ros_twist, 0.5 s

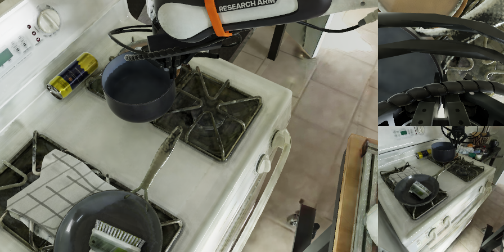R 621 -63 149, 1 3 -100, -82 -58 -2, 5. Camera 380 452 785, 20 -51 -84, -93 -36 0

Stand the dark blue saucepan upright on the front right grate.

twist: {linear: {x: -0.103, y: -0.060, z: -0.005}, angular: {x: -0.01, y: 0.00, z: 0.06}}
gripper: {position: 0.000}
